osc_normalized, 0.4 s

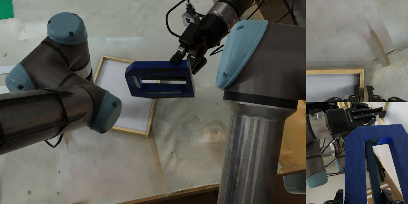R 547 -130 166, -76 63 -13, -6 -28 -96, 59. L 520 114 25, 0 1 -100, 25 97 0, 13. Camera 5 -12 872, 53 -6 -84, -4 -100 5

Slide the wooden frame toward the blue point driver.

[0.052, 0.290, -0.040, -0.002, -0.012, -0.033, -0.34, 0.000, 0.000, 0.000, 0.000, 0.000, 0.000, 0.70]
